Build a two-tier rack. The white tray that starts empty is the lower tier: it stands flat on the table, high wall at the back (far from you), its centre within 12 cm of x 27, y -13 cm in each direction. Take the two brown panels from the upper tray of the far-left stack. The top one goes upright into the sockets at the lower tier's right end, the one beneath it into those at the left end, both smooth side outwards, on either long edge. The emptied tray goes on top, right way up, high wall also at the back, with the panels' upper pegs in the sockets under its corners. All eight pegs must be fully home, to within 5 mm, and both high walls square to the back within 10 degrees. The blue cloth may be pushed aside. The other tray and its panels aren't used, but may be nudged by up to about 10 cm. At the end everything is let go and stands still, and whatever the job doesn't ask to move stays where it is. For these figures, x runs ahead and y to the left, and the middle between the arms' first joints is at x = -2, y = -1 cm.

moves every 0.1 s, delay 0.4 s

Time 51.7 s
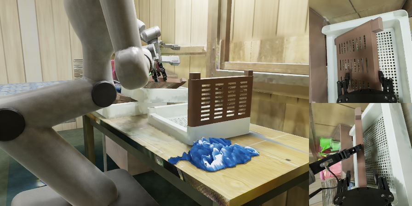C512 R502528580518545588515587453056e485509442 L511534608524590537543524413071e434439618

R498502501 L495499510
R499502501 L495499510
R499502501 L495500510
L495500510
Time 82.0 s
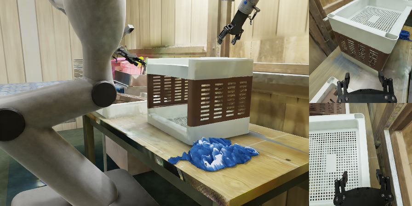C512 R576488520472580553589500547070e536424431 L483513568578549460455499411071e374428606

hold
hold
hold
hold
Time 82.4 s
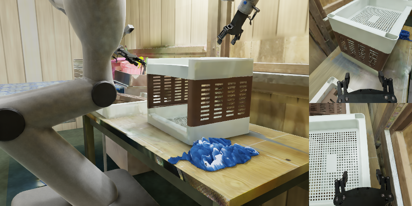C512 R576488520472580553588500547070e536424431 L483513568578549460455499411071e374428606

hold
hold
hold
hold
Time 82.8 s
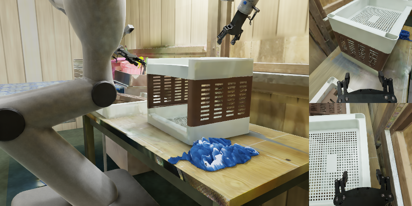C512 R576488520472580553588500547070e536424431 L483513568578549460455499411071e374428606

hold
hold
hold
hold
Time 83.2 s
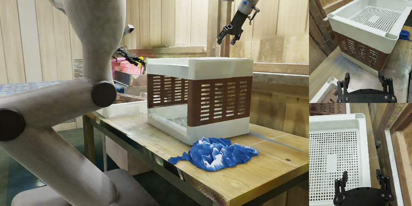C512 R576488520472580553588500547070e536424431 L483513568578549460455499411071e374428606

done
